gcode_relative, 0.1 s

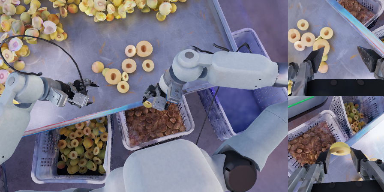R 307 -47 505, -6 44 -90, 47 80 36, 41. L 392 154 534, 3 -54 -84, -69 59 -41, 70. Camera 84 31 1438, 26 -7 -96, -26 -96 0

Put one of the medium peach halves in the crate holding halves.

T1 G91 G1 X-13.4 Y-5.0 Z-1.7 A1.9 B0.8 C-1.1 S39.1
T2 G91 G1 X2.4 Y-6.1 Z-3.4 A1.5 B-0.8 C-2.2 S64.4
